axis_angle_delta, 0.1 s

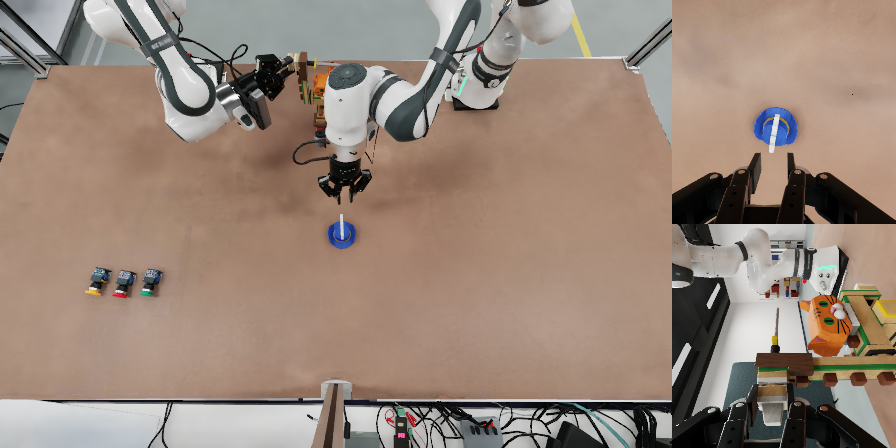R 132 -118 286, -65 76 -4, 2 -3 -100, 31. L 483 34 169, 25 0 -97, -20 98 -6, 30. Camera 826 28 928, -33 -2 -94, 0 100 -2

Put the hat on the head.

right position: 0.0 0.0 0.0; gripper: 0.0
left position: 0.7 -0.6 -2.8; rotation: 0.30 -0.02 -0.95 6.3; gripper: 3.0
